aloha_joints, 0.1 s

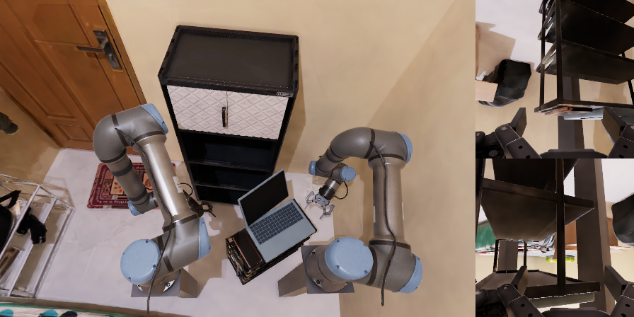R joints -103 -174 -83 -75 114 11, 325 -399 486, -70 57 -42, -63 -77 0, 87. L joints -66 -163 -122 -39 66 -18, 258 151 549, -50 -67 -55, 80 -60 0, 88. Camera -137 40 1870, 51 -3 -86, -2 -100 2
[-1.152, -2.840, -2.124, -0.675, 1.155, -0.310, 1.00, -1.795, -3.043, -1.447, -1.312, 1.991, 0.193, 1.00]

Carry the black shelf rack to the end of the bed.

[-1.152, -2.840, -2.124, -0.675, 1.155, -0.310, 0.95, -1.796, -3.043, -1.447, -1.312, 1.991, 0.193, 0.96]
